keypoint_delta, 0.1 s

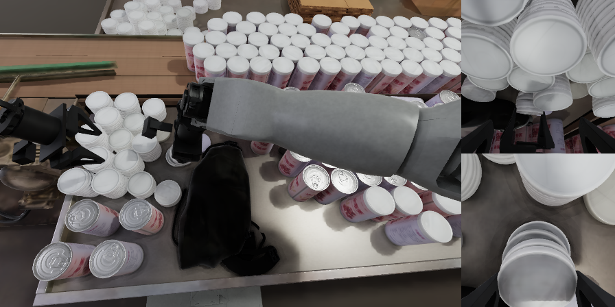R -106 510 269, -33 94 -1, -3 0 100, 63. L -282 425 230, 45 88 15, -32 0 95, 76. Camera 550, 5 89 46, 100 -6 0

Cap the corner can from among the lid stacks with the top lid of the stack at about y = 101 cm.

R499497500501499504501499495 L500500500498500504501500496
